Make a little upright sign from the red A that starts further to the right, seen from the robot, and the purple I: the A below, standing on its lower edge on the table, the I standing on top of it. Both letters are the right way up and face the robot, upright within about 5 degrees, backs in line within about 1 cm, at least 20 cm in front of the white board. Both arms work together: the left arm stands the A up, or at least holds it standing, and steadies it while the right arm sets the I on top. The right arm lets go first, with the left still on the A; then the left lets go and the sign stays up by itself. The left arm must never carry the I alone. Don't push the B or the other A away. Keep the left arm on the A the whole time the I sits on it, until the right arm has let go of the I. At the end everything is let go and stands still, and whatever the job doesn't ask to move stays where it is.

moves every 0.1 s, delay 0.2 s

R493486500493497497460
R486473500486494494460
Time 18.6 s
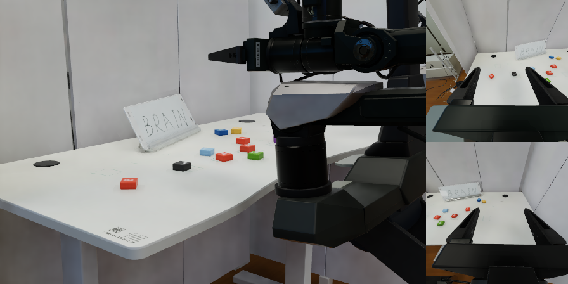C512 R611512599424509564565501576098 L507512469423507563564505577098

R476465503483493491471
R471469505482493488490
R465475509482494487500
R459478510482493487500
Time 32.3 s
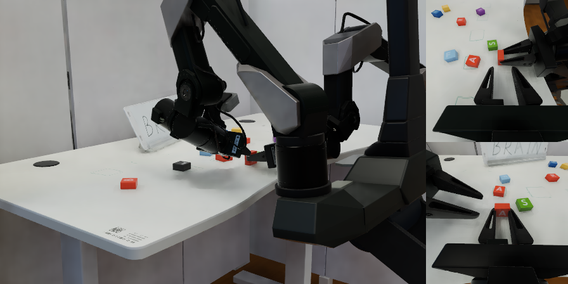C512 R522570532425526561563500578030 L516566523556543571578500437040

hold
hold
hold
hold
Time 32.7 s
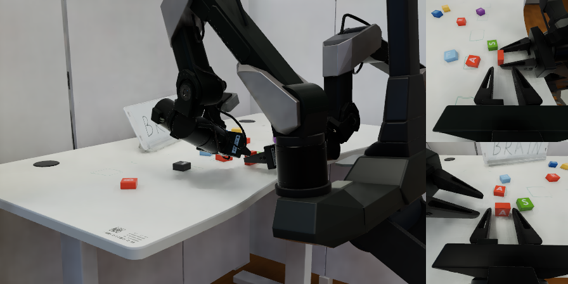C512 R522570532425526561563500578048 L516566523556543571578500437040

R506496495
R512491490
R512485491496497494507
R507480495491494488507
R503475506490494486500
R503473512489495487500
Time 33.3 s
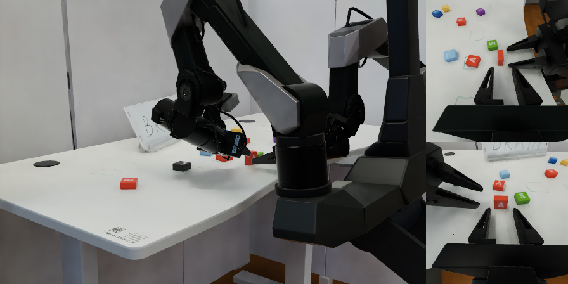C512 R526571530425530559562499579051 L516566523556543571578500437040

R505477519489496487500
R505479522490495487500
R505482528490495486500
R506484531491496486500
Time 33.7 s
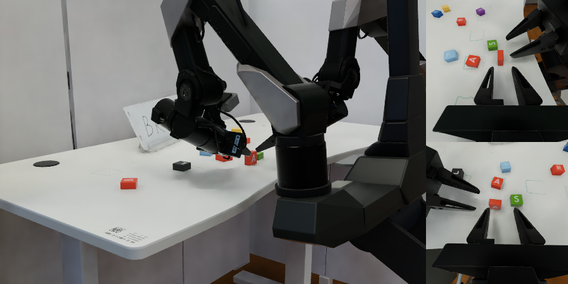C512 R528565532429554546554499584054 L516566523556543571578500437040

R507485535491496486500
R508487535491495485500
R508488539492496485500
R507490539493496486500
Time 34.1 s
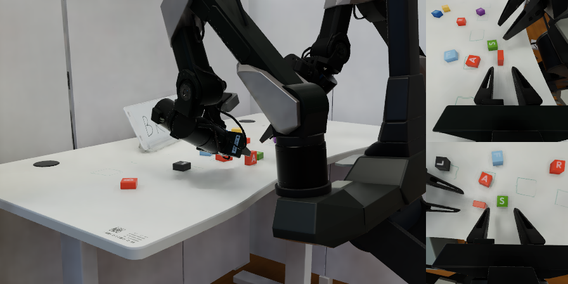C512 R532561544442576530545499589054 L516566523556543571578500437040

R503492525496498492500
R504495525496498492500
R507498528494495487500
R503497528496499491500
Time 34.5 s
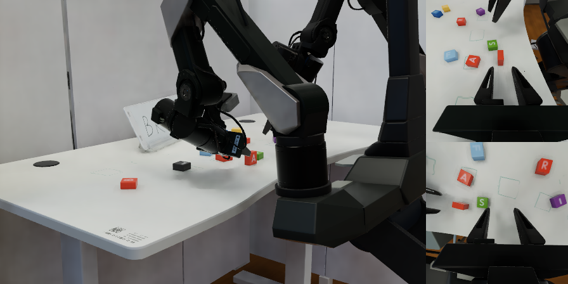C512 R535560557456587520539499592054 L516566523556543571578500437040

R501496527496499491500
R506499527494494486500
R503499526497499491500
R502501526497499490500
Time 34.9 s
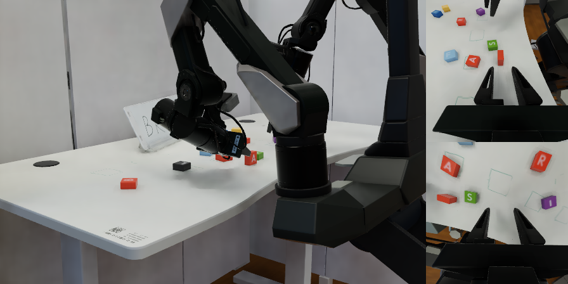C512 R537560566470595510532500595054 L516566523556543571578500437040

R507505526495494485500
R505508536496496483500
R505509531496497484500
R503508518497498489500
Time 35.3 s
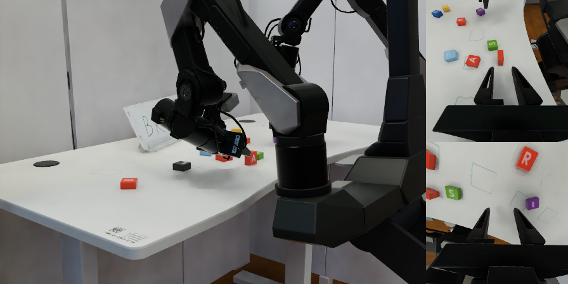C512 R540560578487599504526500597054 L516566523556543571578500437040

R503508514498498490500
R503507513498497489500
R502508514498497490500
R502508511498498492500
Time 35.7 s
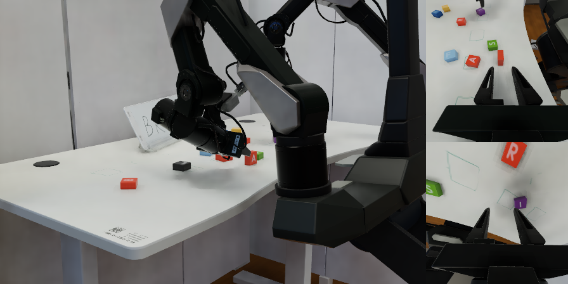C512 R541562585503600500521499598054 L516566523556543571578500437040

R502507508498499492500
R502506507499498492500
R501507507499498492500
R502508506499498492500
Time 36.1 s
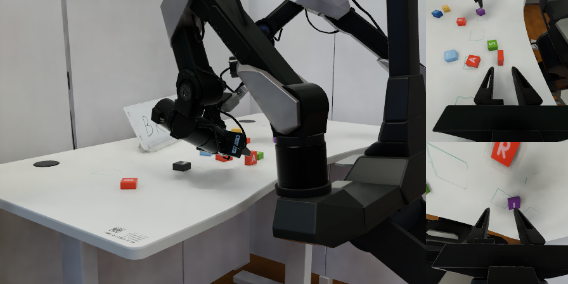C512 R542563589514599498518500598054 L516566523556543571578500437040

R502508507499498492500
R502506505499499495500
R501505503
R501502501
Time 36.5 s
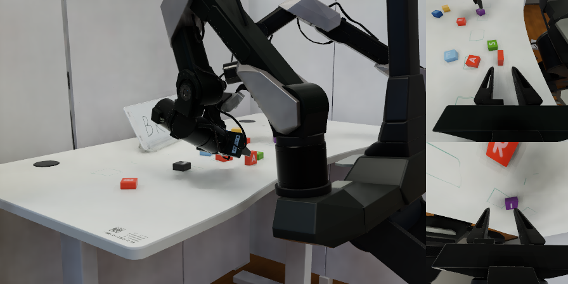C512 R543565591524597497515500599054 L516566523556543571578500437040

hold
hold
R503499505500495499500
R505498508500491499500
R505497508500493499500
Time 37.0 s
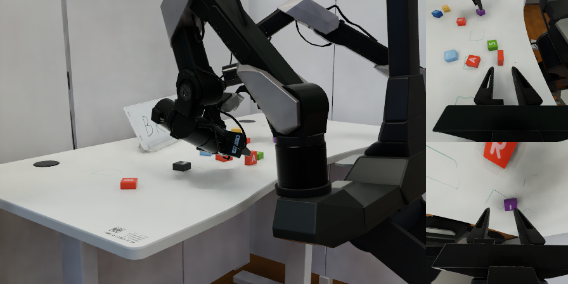C512 R543566591524597496515500599054 L516566523556543571578500437040

R504499507500494500500
R503499507500494501500
R503500507500494501500
R503500507501494501500
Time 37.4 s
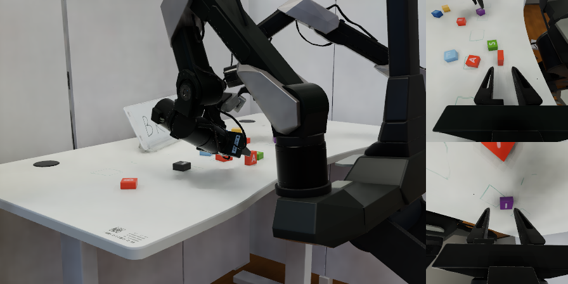C512 R545566594527596499502501600054 L516566523556543571578500437040

R502500505501497501500
R501499502
R499498502
R499498501
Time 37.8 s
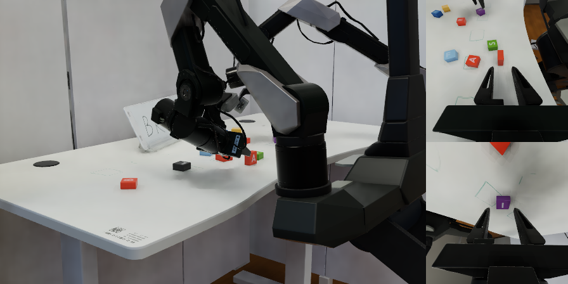C512 R546567596527596501495500600054 L516566523556543571578500437040

R499498501
R499498501
R499498501
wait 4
R500509501 L505506509
R499518501 L510513517
R500519501 L516516518
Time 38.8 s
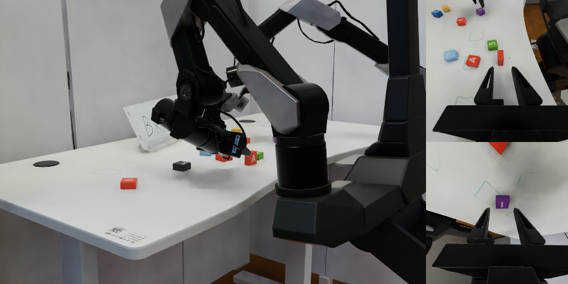C512 R546567596526597501496500600054 L516566524556542571578501438040

R502518500 L518517515
R502511500 L515513511
R502505500 L512511508
R501503499500499499460 L506507503499501499460
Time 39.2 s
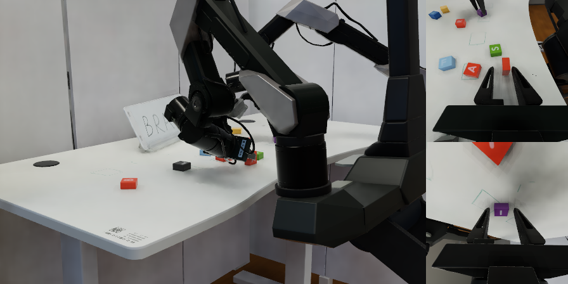C512 R545572597525597501496500600054 L520570532556542572578502438040

R501502499500499499460 L503504500500501500460
R501502499499500499461 L500501499500500500474
R501502499499500499472 L500501499500500500486
R500502500500500500472 L499501500500500500486
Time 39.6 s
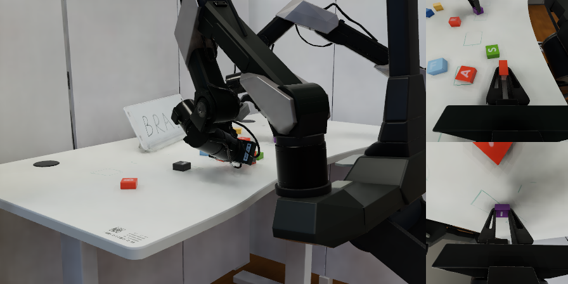C512 R546572597525597502495500600029 L523572533557542571578500437014

R500502500500500500472 L499501500500500500486
R499494497500503507490
R498487495499507514490
R495480490499509519490
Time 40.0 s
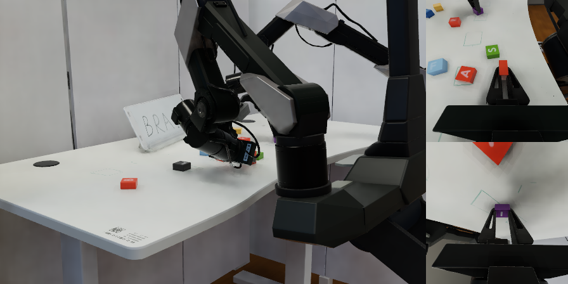C512 R546572597525597502495500600029 L523572533557542571578501437014

R494475488501508520490
R492474483502508520490
R491474477502507520490
R491477473502507520490
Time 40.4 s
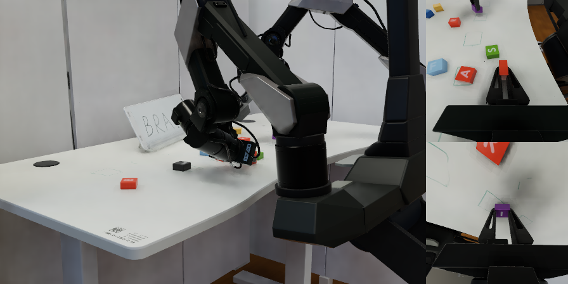C512 R544569594502600501508499600029 L523572533557542571577501437014

R490478471503507519490
R489480468503507519490
R488482466503506519490
R489484465504506519490
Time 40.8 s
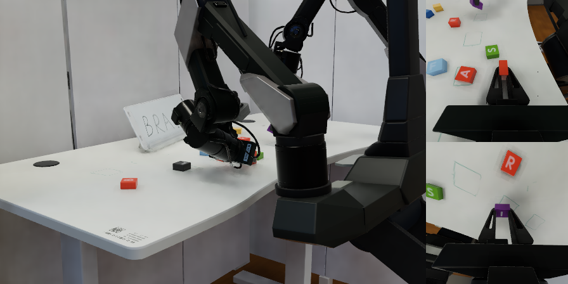C512 R540562583477597505521499598029 L523572533557542571577501437014

R489486464505506518490
R494491476503503511490
R493493476502503510490
R489492473504507514490
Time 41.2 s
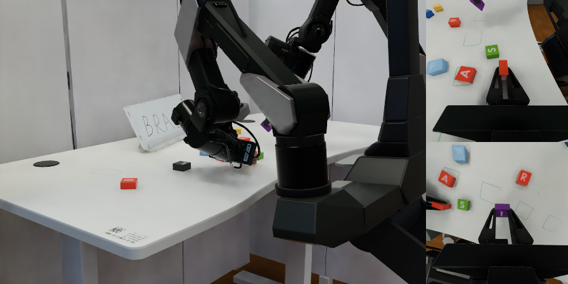C512 R535558571456588515530499595029 L523572533557542571577501437014

R493494473503503511490
R495499473504503510490
R491497473506507513490
R494499473503502509490
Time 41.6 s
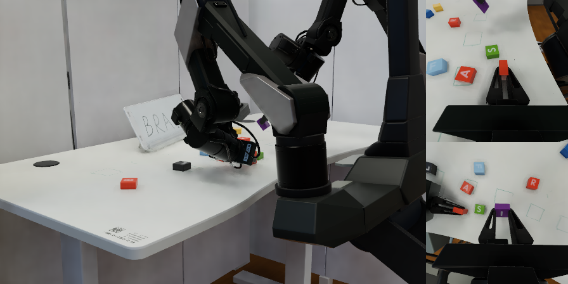C512 R531554562443579523538500593029 L523572533557542571577501437014

R493502474504503509490
R489499474506508514490
R489502462507506515490
R490506463508506514490
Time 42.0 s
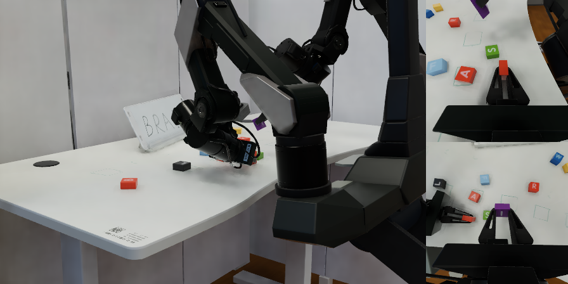C512 R528553554434566535547499588029 L523572533557542571577501437014

R491509469509506514490
R492510472508506513490
R496510482505504508490
R496509485505503507490
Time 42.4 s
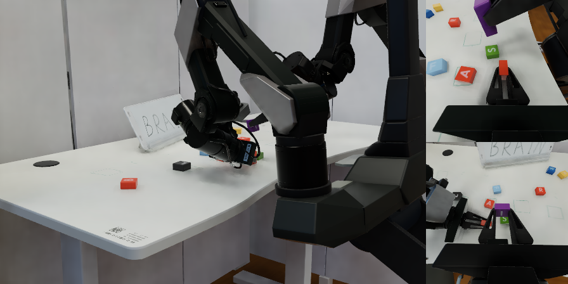C512 R523553542426546550556500583029 L523572533557542571577501437014

R497506488507504509490
R496506487506504509490
R500508490503502504490
R499508493501501502490
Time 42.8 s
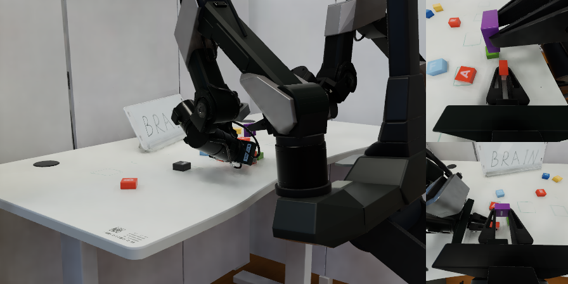C512 R522555537425532558561499579029 L523572533557542571577501437014

R499506495
R499505494500500502490
R499506494501500502490
R499506494
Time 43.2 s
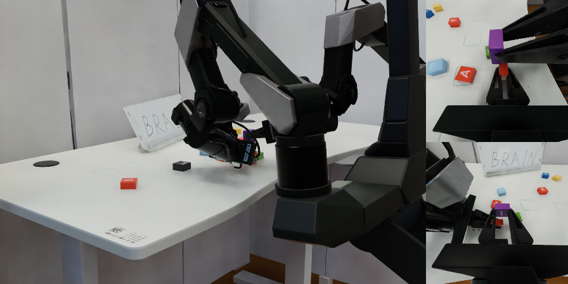C512 R521558536425528560563499578029 L523572533557542571577501437014

R500504495500500501490
R500500497
R500498497
R500497498
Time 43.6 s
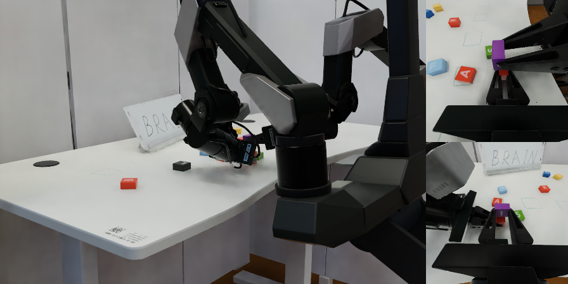C512 R521561535425527561563499578029 L523572533557542570577501437014

R500497498
R500497498
R500498498
R500498499
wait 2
R501500497
R503500494
R503500494
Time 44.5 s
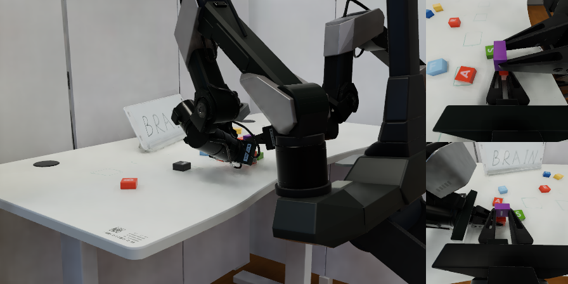C512 R521560534425526561563500578029 L523572533557542570577501437014

R502503497
R501505500
R500505501
R500507501
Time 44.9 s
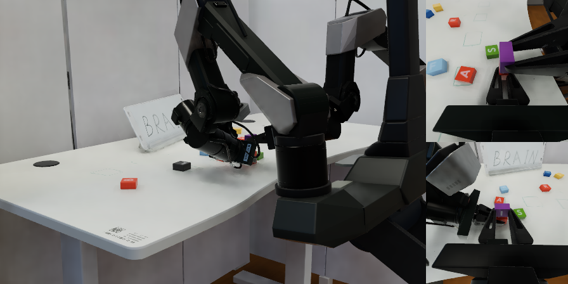C512 R522560532425526560563500578029 L523572533557542570577501437014

R500506501
R500506501
R500505501
R500504501
